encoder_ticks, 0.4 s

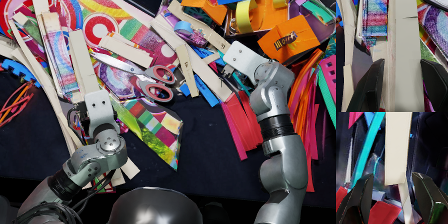R joints -74 -30 40 46 -8 37 54, 417 -150 42, 39 15 -91, 83 -48 28, 42. L joints -23 39 -27 -23 -73 30 83, 288 194 37, 65 42 -63, 40 -90 -19, 41. Camera 114 2 965, 19 2 -98, 13 -99 0
1201,1710,2499,2574,1962,2469,2666,42,1783,2491,1739,1781,1222,2393,2990,41

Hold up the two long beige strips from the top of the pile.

1149,1769,2498,2743,1953,2366,2632,41,1797,2451,1756,1794,1277,2414,2953,41
